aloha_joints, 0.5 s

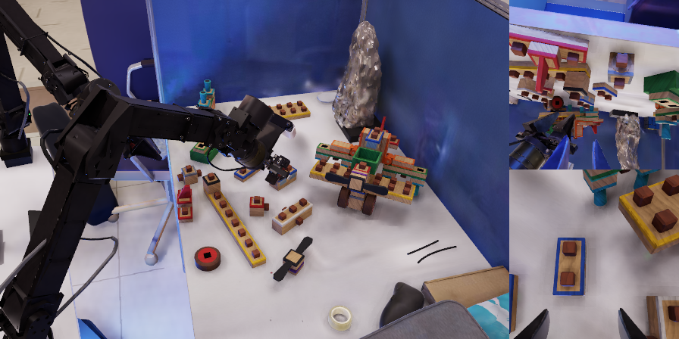R joints 22 125 95 -18 3 2, 529 -83 78, 61 23 -76, 35 -94 0, 51. L joints -53 90 54 -13 -31 143, 297 25 119, 70 -20 -69, 15 98 -13, 20. Camera 161 -819 740, 31 71 -63, 92 -40 0
[-0.922, 1.574, 0.951, -0.224, -0.538, 2.492, 0.22, 0.385, 2.173, 1.660, -0.310, 0.045, 0.034, 0.58]

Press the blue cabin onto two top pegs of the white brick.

[-0.922, 1.574, 0.951, -0.224, -0.538, 2.492, 0.23, 0.414, 2.277, 1.819, -0.410, 0.070, 0.059, 0.58]
